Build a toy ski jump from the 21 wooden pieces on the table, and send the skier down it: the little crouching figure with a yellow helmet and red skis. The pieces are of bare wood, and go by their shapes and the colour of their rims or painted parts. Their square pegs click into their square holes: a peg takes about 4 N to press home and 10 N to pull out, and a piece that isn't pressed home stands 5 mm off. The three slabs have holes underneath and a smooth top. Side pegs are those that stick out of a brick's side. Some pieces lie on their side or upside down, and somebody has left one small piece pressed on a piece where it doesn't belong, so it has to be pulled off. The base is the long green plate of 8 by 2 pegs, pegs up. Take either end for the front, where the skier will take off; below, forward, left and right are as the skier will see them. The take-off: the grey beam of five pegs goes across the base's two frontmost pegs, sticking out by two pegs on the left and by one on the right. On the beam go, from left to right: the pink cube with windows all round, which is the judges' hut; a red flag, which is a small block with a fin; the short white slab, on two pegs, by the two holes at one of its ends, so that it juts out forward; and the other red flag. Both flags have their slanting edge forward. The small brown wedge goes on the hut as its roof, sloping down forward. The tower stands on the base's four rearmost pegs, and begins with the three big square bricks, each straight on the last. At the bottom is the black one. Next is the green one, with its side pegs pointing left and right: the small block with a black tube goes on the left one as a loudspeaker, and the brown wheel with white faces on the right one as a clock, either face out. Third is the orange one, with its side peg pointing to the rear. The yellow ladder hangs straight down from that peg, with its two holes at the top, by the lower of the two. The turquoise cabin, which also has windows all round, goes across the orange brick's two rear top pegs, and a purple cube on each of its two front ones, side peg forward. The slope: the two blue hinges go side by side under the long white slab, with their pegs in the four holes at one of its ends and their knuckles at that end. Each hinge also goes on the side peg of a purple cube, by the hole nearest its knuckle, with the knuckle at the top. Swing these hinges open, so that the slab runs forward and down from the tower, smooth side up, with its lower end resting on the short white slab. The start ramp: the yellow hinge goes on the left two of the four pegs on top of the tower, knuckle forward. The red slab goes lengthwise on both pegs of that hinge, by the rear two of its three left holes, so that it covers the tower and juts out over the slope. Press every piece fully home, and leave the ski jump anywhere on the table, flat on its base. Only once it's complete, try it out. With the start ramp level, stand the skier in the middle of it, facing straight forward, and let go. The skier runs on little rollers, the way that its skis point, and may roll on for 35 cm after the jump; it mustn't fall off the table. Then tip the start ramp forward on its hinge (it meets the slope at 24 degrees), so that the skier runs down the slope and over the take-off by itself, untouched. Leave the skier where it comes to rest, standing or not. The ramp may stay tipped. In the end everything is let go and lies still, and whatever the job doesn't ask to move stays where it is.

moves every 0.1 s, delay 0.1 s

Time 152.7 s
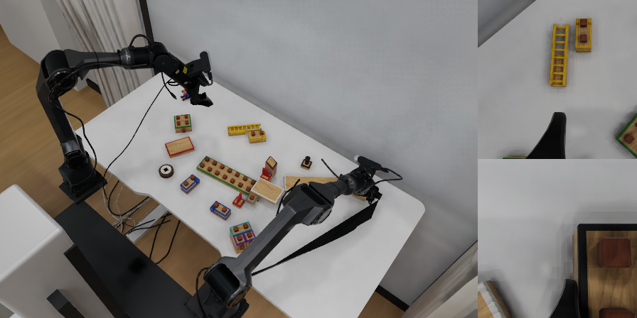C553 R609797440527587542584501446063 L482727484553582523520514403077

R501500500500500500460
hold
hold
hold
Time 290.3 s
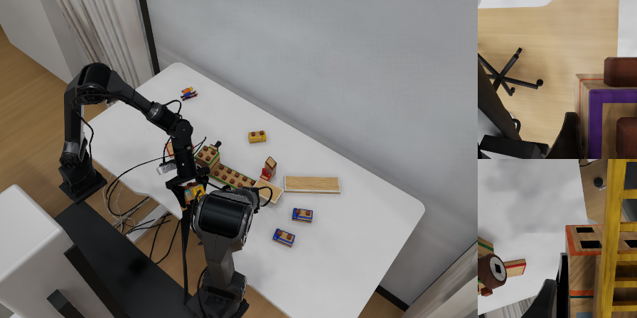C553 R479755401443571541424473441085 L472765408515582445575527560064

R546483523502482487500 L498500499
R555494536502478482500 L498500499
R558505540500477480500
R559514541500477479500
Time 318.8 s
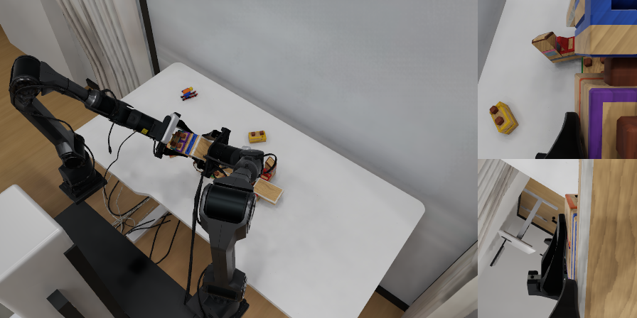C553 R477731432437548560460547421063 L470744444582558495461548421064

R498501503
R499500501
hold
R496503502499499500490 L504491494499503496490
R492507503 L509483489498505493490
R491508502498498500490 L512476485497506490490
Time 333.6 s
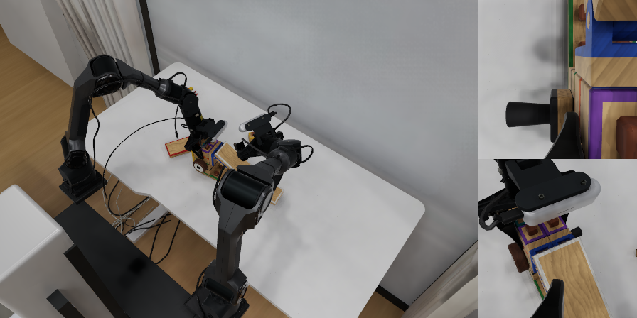C553 R511734442455558568584501554077 L479774464524596487448501414064

L499501500500500501523
L499501500500500501523
L499501500500500501519
hold
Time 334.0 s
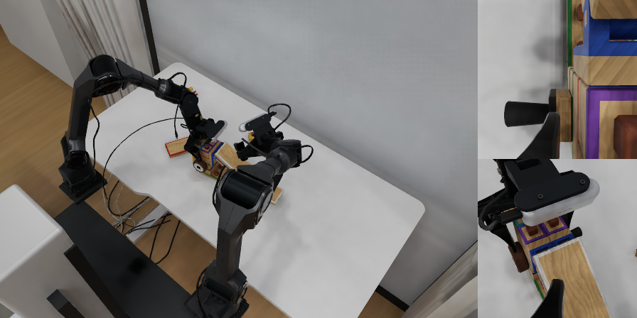C553 R511734442455558568584501554077 L479775464523596487448501414084

hold
hold
hold
L499494501
L498487501
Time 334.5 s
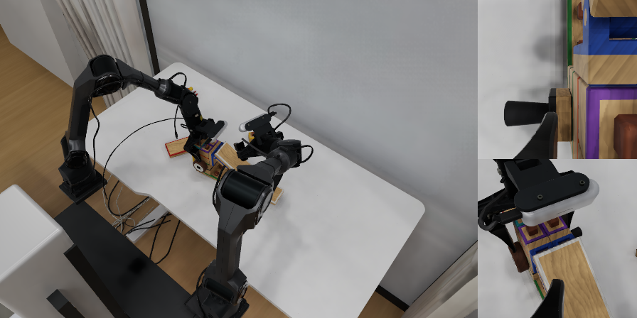C553 R511734442455558568584501554077 L478775464523596487448501415085

L495470504
L492455507
L498438514500496497500
L504429520500492497500
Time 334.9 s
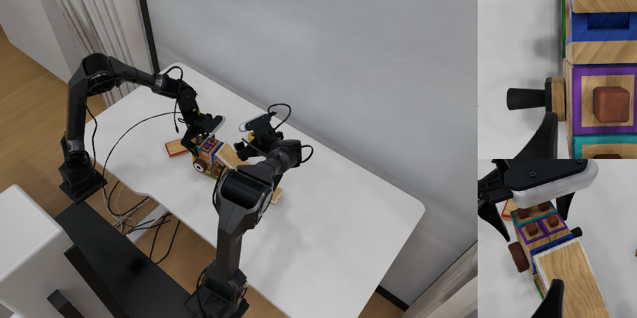C553 R511734442455558568584501554077 L477766465523597487447501415085

L527449531500483494500
L545473540500475492500
L558501545499470489500
L562519547498468488500
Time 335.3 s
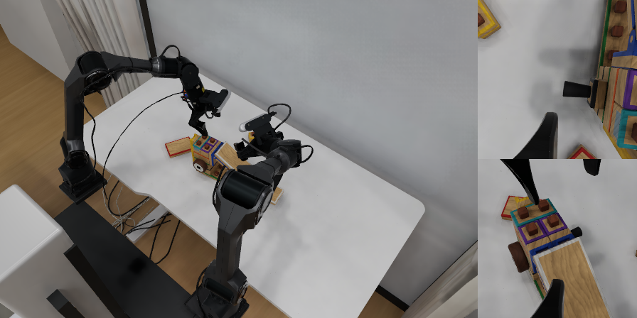C553 R511734442455558568584501554077 L486752475530595492464504407085

L562530548497468487500
L562533548497469486500
L556537543497473486500
L550541537497477487500
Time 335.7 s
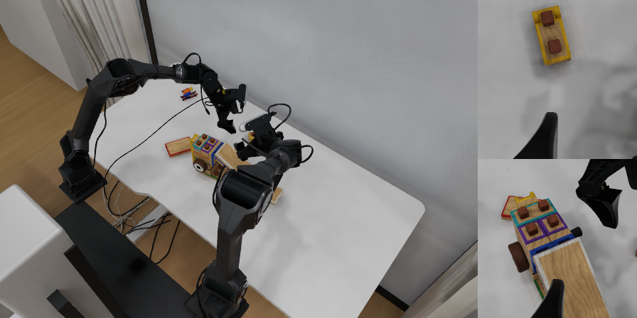C553 R511734442455558568584501554077 L504765489541591502497503400085

L539538526498484490500
L530535517499489492500
L522523510500494494500
L518513507500496495500
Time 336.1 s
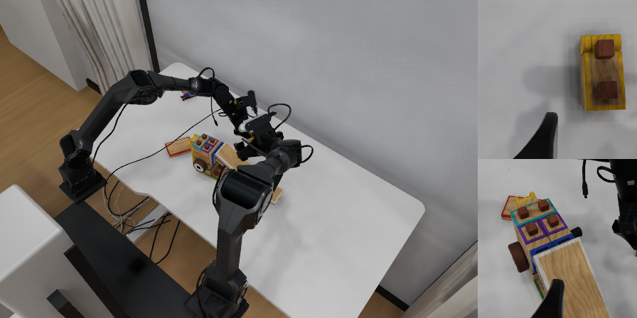C553 R511734442455558568584501554077 L514781497546589507513501401085

L513501505501498496500
L511494503501498496500
L509491502501498496500
L508491502501499496500
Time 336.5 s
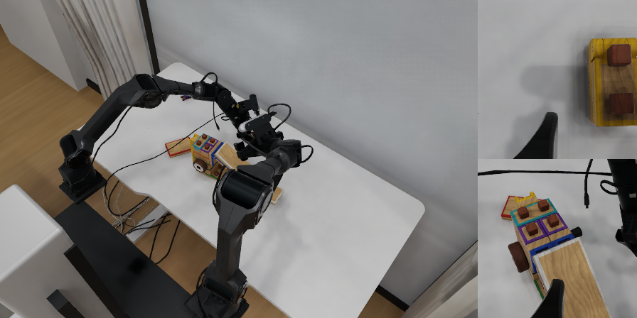C553 R511734442455558568584501554077 L516785498547588507515500401085

L508492502501499496500
L508492501501499497500
L507493501501499497500
L505494500
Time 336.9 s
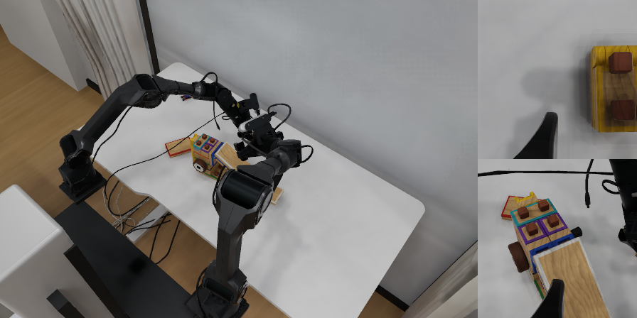C553 R511734442455558568584501554077 L517784498548587508516501401085

L502497500
hold
hold
hold
L503505500499500500468
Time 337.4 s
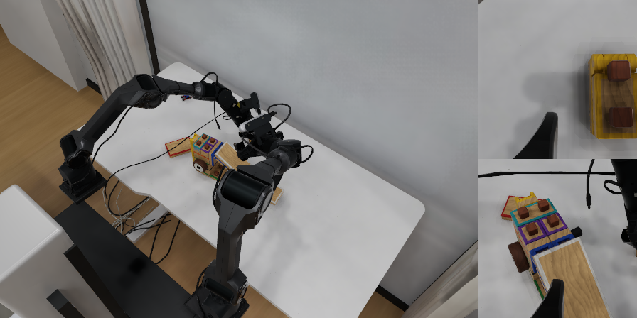C553 R511734442455558568584501554077 L518784498549587509516501401085

L507511501499500500468
L511519501499500500482
L511527500
L509528498
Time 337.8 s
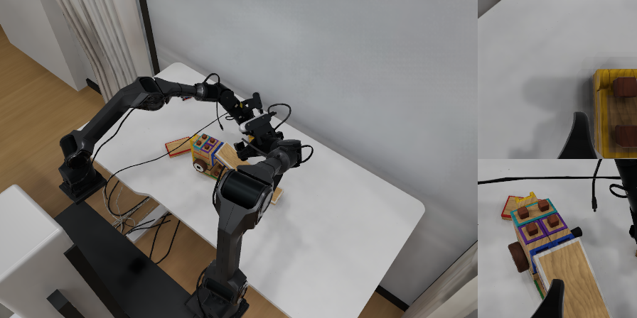C553 R511734442455558568584501554077 L522786499551585510517501401054

L507525498
L503519498
L501514499
L498510498500501503500
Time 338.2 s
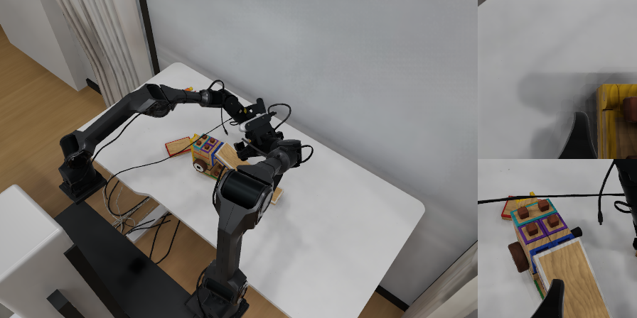C553 R511734442455558568584501554077 L525792499551585509517500402054

L497508498500501503500
L496506498500501503500
L496506498500502503500
L496506498500502503500
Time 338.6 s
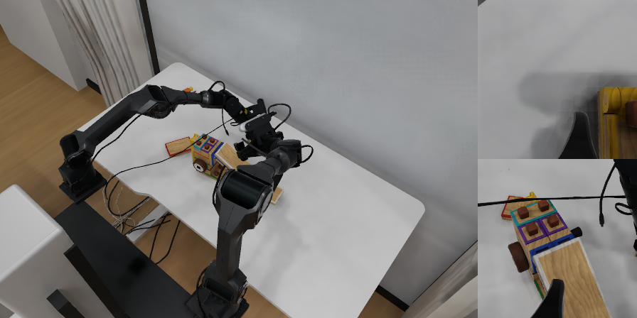C553 R511734442455558568584501554077 L525792499551585509518500402054

L496506498
L496506498
L497504499
L499502500
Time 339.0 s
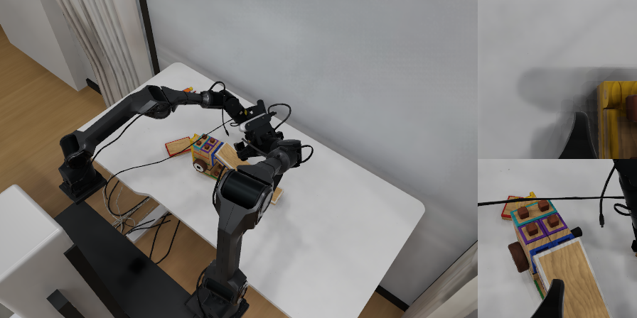C553 R511734442455558568584501554077 L525793499550586509517500401054

hold
hold
hold
hold
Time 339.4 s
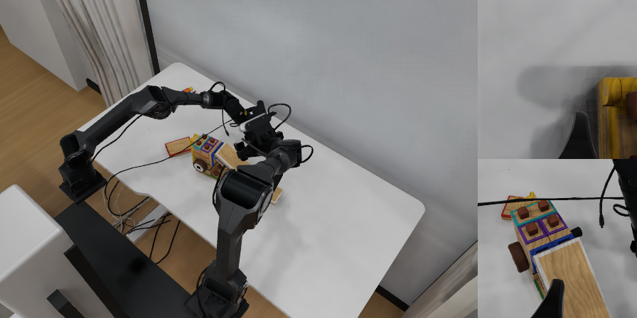C553 R511734442455558568584501554077 L524794499549587508516500401054

L500499500500500499460
L500500500500499499460
L500500500500499500461
L500500500499499499470
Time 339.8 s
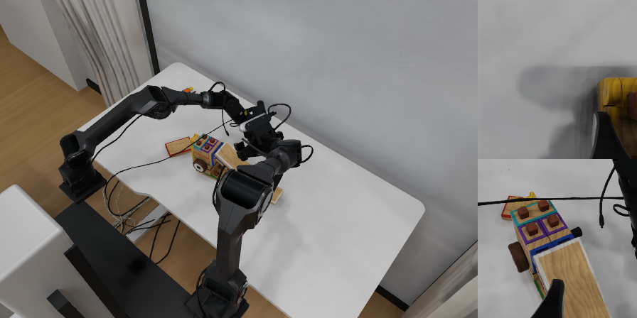C553 R511734442455558568584501554077 L524794499549587508516501401031

L500500500500499499470
L500500500500499499470
hold
hold
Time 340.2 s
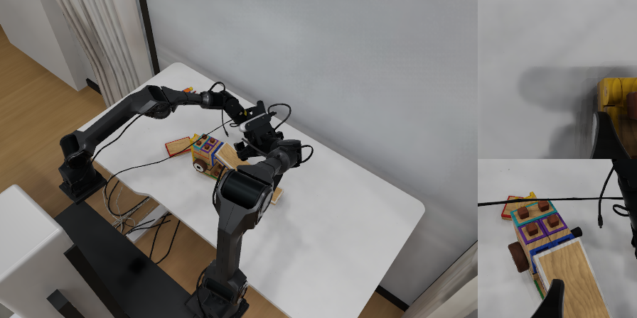C553 R511734442455558568584501554077 L524794499549587509516501401031

hold
hold
L500493500
L500486500
L495468497500503501490
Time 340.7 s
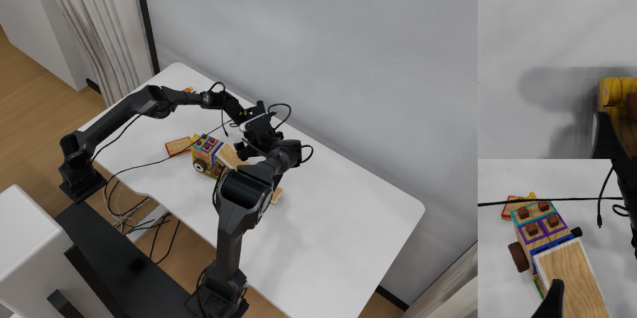C553 R511734442455558568584501554077 L524794499550586509516501401031

L490452495500506502490
L476438486500514504490
L464433479501520505490
L451435471500525505490
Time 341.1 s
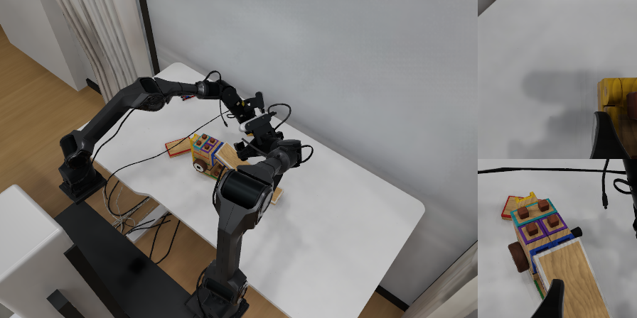C553 R511734442455558568584501554077 L520779496548587505508501400031

L445440466500527504490
L440447460499528502490
L438451457499528501490
L439461455499527499490
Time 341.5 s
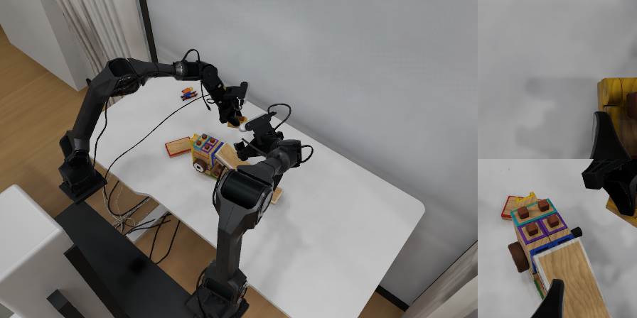C553 R511734442455558568584501554077 L503758484545589491479500402031

L441468454499526497490
L452487461499522497490
L462502468499518497490
L477512481499511499490
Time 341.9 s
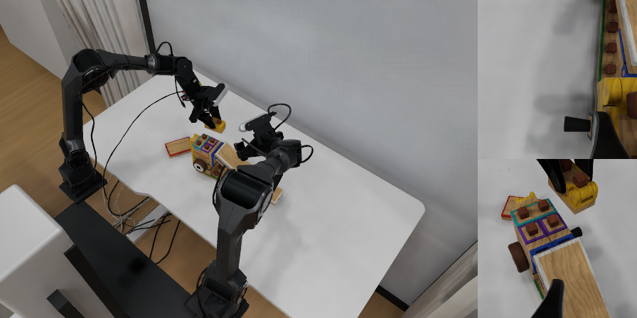C553 R511734442455558568584501554077 L486749471544587479455501411031

L488515491499506500490
L498509500
L500504502
L500502502
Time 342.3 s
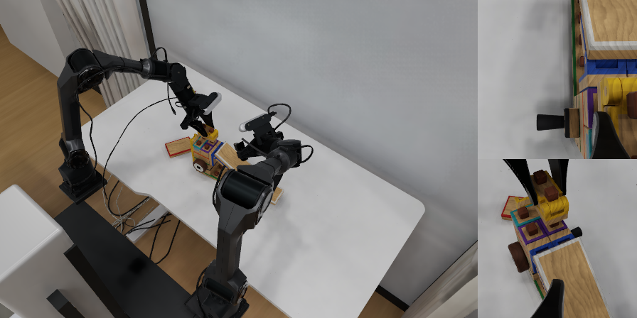C553 R511734442455558568584501554077 L481752466543587475448501415031

L499502501
L499502501
L499502501
L499502500
hold
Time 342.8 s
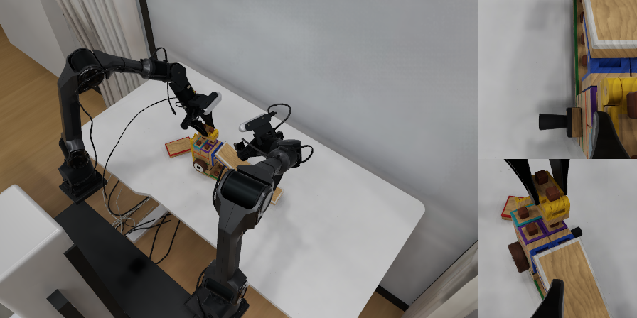C553 R511734442455558568584501554077 L481753467543587475448501415031

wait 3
L499501500
L498504501
L498505501
L498506500
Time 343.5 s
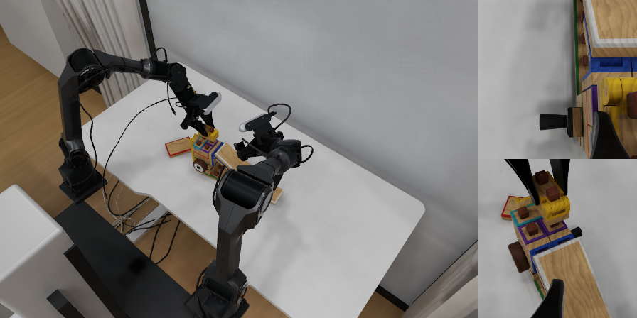C553 R511734442455558568584501554077 L481753467543586474448501415031

L498505499
L499503499
L499502500
L499502500
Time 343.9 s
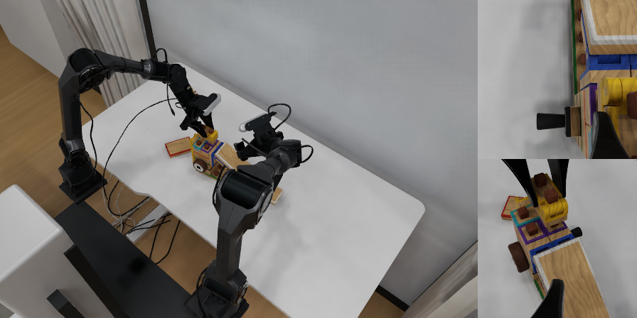C553 R511734442455558568584501554077 L481754467543586474447500415032

L499502500
hold
hold
hold
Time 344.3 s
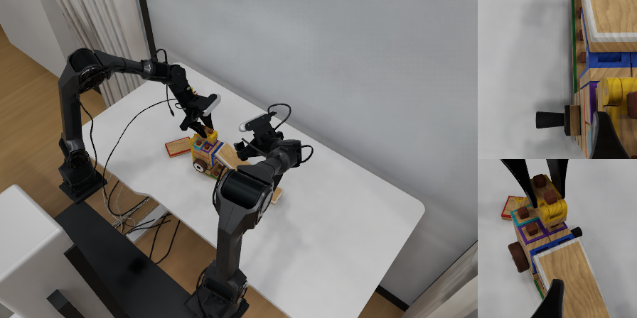C553 R511734442455558568584501554077 L481755467543587474448500415032

hold
L500502500
L500503501
L500505500
L500506500
L500504500
L499504500
